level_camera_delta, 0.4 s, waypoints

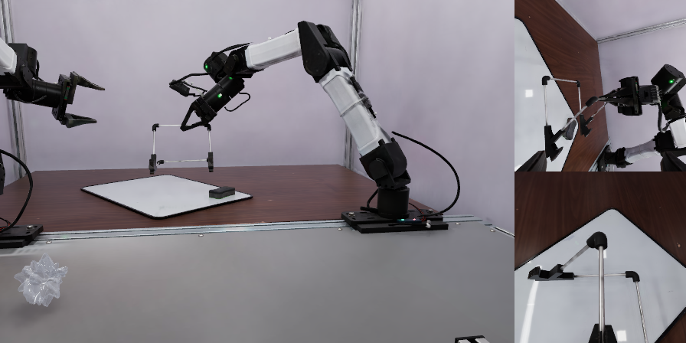R -196 90 1157, -75 66 -7, -9 0 100, 4. L -412 30 1088, 78 22 59, 31 -95 -6, 82. Camera 270, 0 18 98, 100 0 0

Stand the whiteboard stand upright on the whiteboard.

R460525490498494502496 L501500500500500500501
